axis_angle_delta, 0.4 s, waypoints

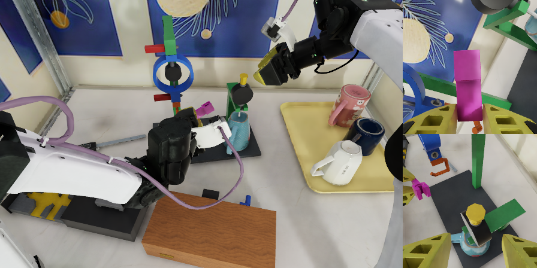R 459 -119 275, 27 77 -58, 94 -33 0, 41. L 383 36 192, 98 -17 -12, -18 -41 -90, 20. Camera -81 -9 606, 70 4 -71, 5 -100 -1

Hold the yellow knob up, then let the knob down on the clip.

right position: 0.0 0.0 0.0; gripper: 4.2
left position: 4.6 -3.0 3.3; rotation: 0.33 -0.90 -0.28 13.6; gripper: 0.7
